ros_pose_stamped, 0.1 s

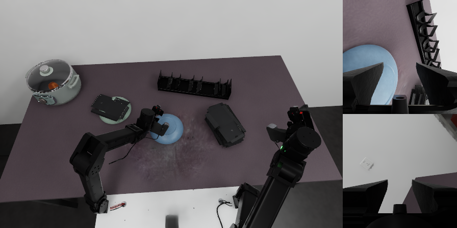R 229 -475 422, 80 -60 -5, -42 -50 -76, 44. L 435 54 89, 73 -36 -58, 41 -45 80, 59. Camera -97 -3 986, 51 -1 -86, -3 -100 -1
right_pose: {position: {x: 0.2286, y: -0.4755, z: 0.4220}, orientation: {x: -0.528, y: 0.497, z: -0.685, w: 0.076}}
right_gripper: {position: 0.0436}
left_pose: {position: {x: 0.4350, y: 0.0544, z: 0.0893}, orientation: {x: 0.801, y: 0.383, z: 0.284, w: 0.362}}
left_gripper: {position: 0.0587}

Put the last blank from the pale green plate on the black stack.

right_pose: {position: {x: 0.2287, y: -0.4755, z: 0.4218}, orientation: {x: -0.529, y: 0.497, z: -0.684, w: 0.075}}
right_gripper: {position: 0.0438}
left_pose: {position: {x: 0.4327, y: 0.0842, z: 0.0893}, orientation: {x: 0.779, y: 0.416, z: 0.313, w: 0.348}}
left_gripper: {position: 0.0600}
